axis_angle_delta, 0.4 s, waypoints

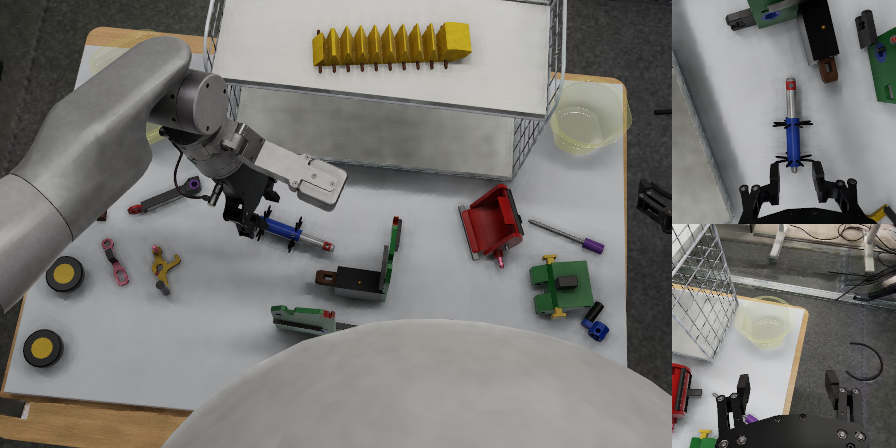R 467 -318 174, 80 21 -57, 27 -96 2, 71. L 419 159 89, -6 -26 -96, -97 24 -1, 31. Camera 96 34 1021, 32 4 -95, 11 -99 0

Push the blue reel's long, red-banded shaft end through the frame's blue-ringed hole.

left position: -0.4 -1.3 -5.9; rotation: 0.90 -0.22 -0.37 1.3; gripper: 3.0
